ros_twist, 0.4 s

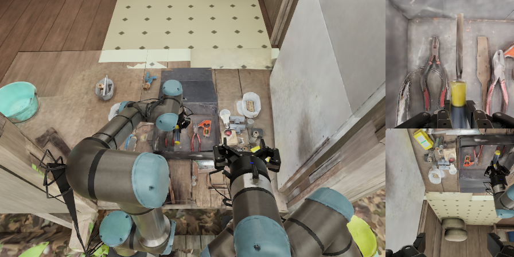R 146 -164 566, 86 -10 -50, 9 100 -5, 87. L 468 45 109, 0 0 -100, 1 -100 0, 26. Camera -145 -39 1086, 54 1 -84, 0 -100 -1

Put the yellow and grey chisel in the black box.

right_twist: {linear: {x: 0.000, y: 0.000, z: 0.000}, angular: {x: 0.00, y: 0.00, z: 0.00}}
right_gripper: {position: 0.087}
left_twist: {linear: {x: -0.003, y: 0.001, z: -0.082}, angular: {x: 0.00, y: 0.00, z: 0.00}}
left_gripper: {position: 0.000}
